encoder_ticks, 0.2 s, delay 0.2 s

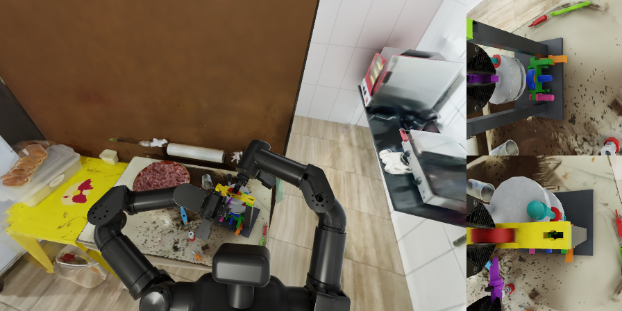R joints -131 -10 112 -75 79 -69 -29, 483 21 319, 8 25 -96, -93 38 2, 18. L joints 65 130 84 -128 -19 -30 -70, 391 66 294, 44 -19 -88, 39 92 0, 9. Camera -121 26 1207, 68 1 -73, 4 -100 2
558,1940,3323,1190,2947,1266,1717,18,2793,3523,2999,587,1829,1702,1247,9

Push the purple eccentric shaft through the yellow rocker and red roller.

574,1933,3300,1187,2956,1252,1728,0,2793,3523,2999,587,1829,1702,1247,0
